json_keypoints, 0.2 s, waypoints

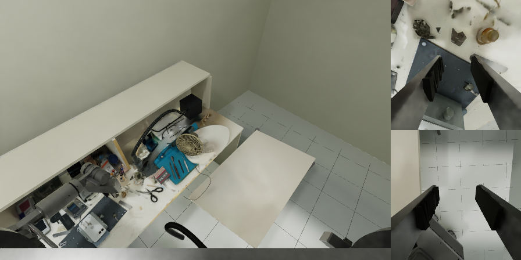R 213 -624 132, 25 -24 -94, -69 -72 0, 46. L 483 483 73, 0 0 -100, -4 -100 0, 34. Base. Camera 62 -1 1114, 66 0 -75, 0 -100 0
{"right": {"points": [183.1, -595.8, 244.6, 235.4, -600.5, 131.7, 189.7, -648.0, 131.8]}, "left": {"points": [483.1, 483.4, 192.5, 482.1, 455.7, 72.6, 484.1, 510.0, 72.4]}, "base": [0.0, 0.0, 0.000]}

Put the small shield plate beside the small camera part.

{"right": {"points": [183.1, -595.8, 244.6, 234.9, -601.0, 131.7, 190.2, -647.4, 131.8]}, "left": {"points": [485.9, 483.6, 186.0, 485.0, 456.7, 66.2, 486.9, 509.3, 65.9]}}
